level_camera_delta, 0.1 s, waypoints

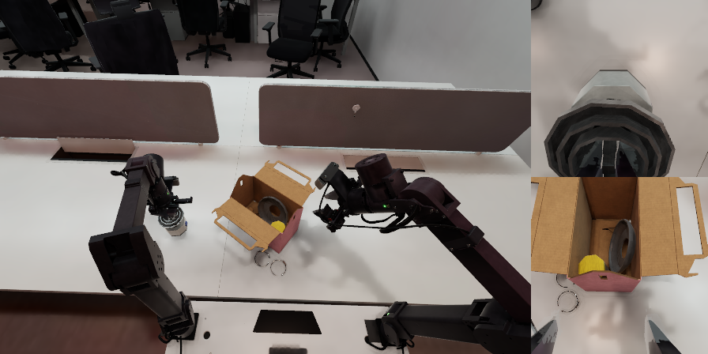R 160 518 337, -53 75 40, 61 0 79, 60. L -304 681 398, -1 100 3, 100 1 8, 9. Camera 817, 1 77 64, 100 -2 0

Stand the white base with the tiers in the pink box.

R500499500501500500499 L521438499506550503491
